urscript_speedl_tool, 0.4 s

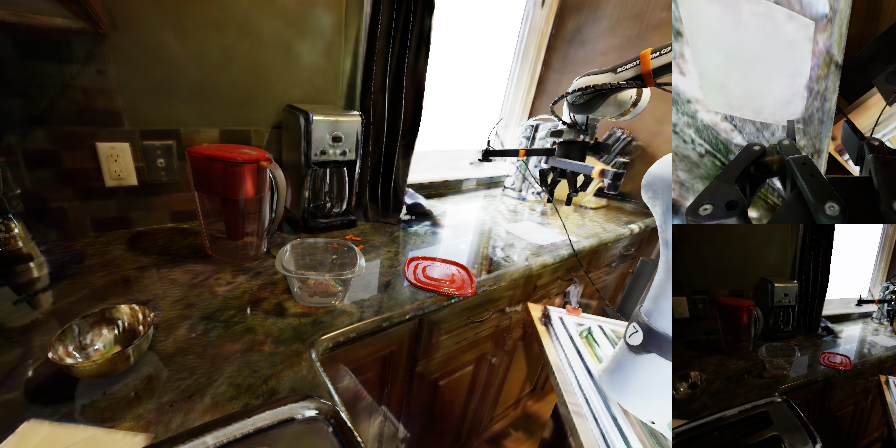R 674 237 834, -6 98 -18, 47 -13 -87, 45. Camera 366, 1 37 93, 100 -4 0

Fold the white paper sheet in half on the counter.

speedl(in_tool([0.015, -0.001, 0.094, 0.00, 0.00, 0.00]), a=5)
rq_move(126)
